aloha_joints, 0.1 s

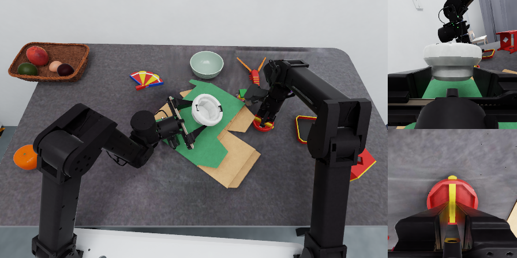R joints 4 135 113 -67 0 -54, 455 -261 26, -1 1 -100, -87 49 1, 9. L joints -28 125 51 79 34 -162, 395 -28 141, 44 -90 6, -84 -43 -33, 72. Camera -18 5 717, 53 -1 -85, 2 -100 3
[-0.488, 2.181, 0.896, 1.378, 0.601, -2.832, 0.82, 0.078, 2.348, 1.963, -1.167, 0.001, -0.950, 0.10]

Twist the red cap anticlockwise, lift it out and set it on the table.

[-0.488, 2.181, 0.896, 1.378, 0.601, -2.832, 0.35, 0.078, 2.354, 1.947, -1.142, 0.017, -0.943, 0.00]
